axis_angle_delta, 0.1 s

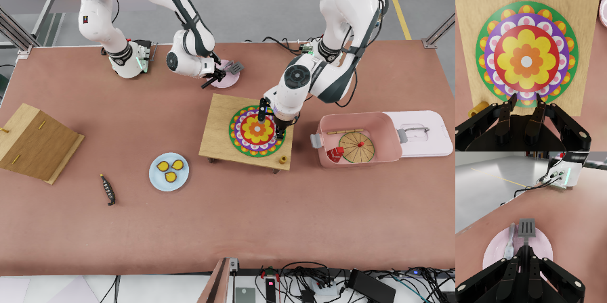R 71 -15 53, -42 54 -73, 80 60 -2, 20. L 473 224 186, 0 3 -100, -98 18 0, 50. Camera 869 35 1046, -34 -2 -94, 0 100 -2

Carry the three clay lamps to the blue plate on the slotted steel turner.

right position: 0.2 -0.1 -0.2; rotation: 0.72 -0.56 -0.42 1.0; gripper: 0.0
left position: 0.0 0.0 0.0; rotation: -0.60 -0.48 -0.64 0.1; gripper: 5.0
